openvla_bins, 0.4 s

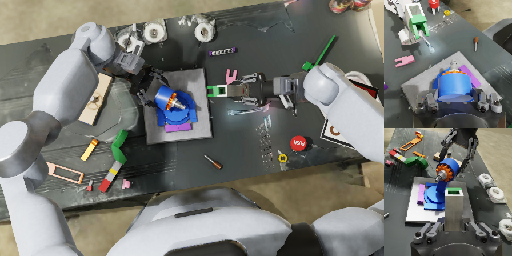R 104 -104 1391, -74 -1 67, -5 -100 -7, 30. L -82 -88 1411, 51 39 77, -45 88 -15, 64. Camera 1500, 0 -16 -99

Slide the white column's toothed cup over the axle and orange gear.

104 145 109 117 91 172 0 128 128 128 128 128 128 63
